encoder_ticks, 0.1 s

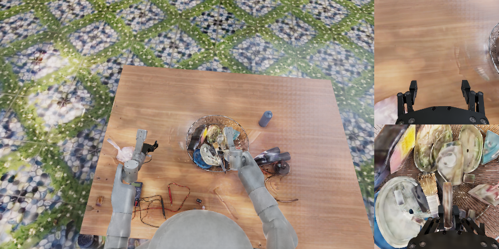R joints 38 16 -46 -55 58 44 -23, 589 -155 102, 51 9 -86, 13 -99 -2, 14. L joints -7 10 3 -87 -5 38 -8, 571 246 188, 82 -10 -57, -12 -99 0, 69. Camera 66 37 1327, 48 1 -88, 7 -100 3
2482,2229,1519,1422,2710,2550,1788,14,1970,2161,2077,1059,1991,2483,1956,69

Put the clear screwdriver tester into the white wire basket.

2575,2196,1450,1599,2660,2511,1929,0,1970,2161,2077,1059,1991,2483,1956,69
